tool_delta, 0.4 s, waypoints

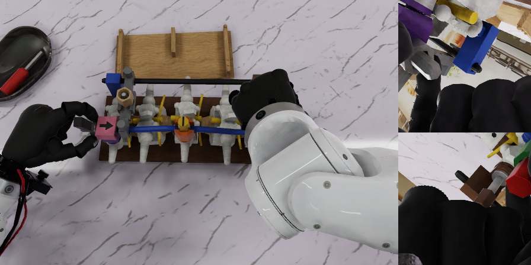R 87 565 229, 1 100 -1, -3 0 -100, 12, tips -4 -130 203, -4 -148 196, -24 -125 103, -9 -127 94, 10 -120 89. L -191 600 235, 96 27 6, 1 -26 97, 19, tips 0 146 193, 2 165 187, -15 136 94, 0 135 82, 16 127 79. Camera 700, -2 93 36, 100 2 0

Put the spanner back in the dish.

R500500500500500500488t500500500l500500500 L503499490500500500481t500500500i500500500
